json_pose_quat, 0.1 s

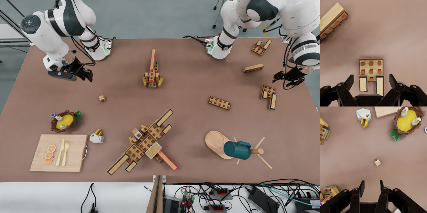R 412 -414 280, -1 0 -100, -21 -98 0, 43. L 357 871 101, 3 -1 -100, 40 92 1, 89. Camera 827 28 939, -34 -2 -94, 0 100 -2
{"right": {"position": [0.412, -0.414, 0.280], "rotation": [0.002, -0.994, 0.106, 0.003], "gripper": 0.043}, "left": {"position": [0.357, 0.871, 0.101], "rotation": [0.017, 0.206, 0.978, 0.000], "gripper": 0.089}}

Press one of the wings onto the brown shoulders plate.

{"left": {"position": [0.343, 0.871, 0.085], "rotation": [0.001, 0.198, 0.980, -0.003], "gripper": 0.090}}
